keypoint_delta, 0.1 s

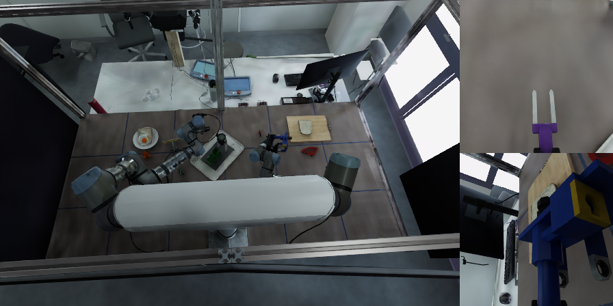R 327 1523 837, 54 43 72, -3 87 -50, 23. L -219 1550 897, -4 95 29, 99 0 16, 13. Camera 1651, 0 91 42, 100 0 0

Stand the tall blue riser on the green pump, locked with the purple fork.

R500500500499519489501480511 L481487496491506477517505481
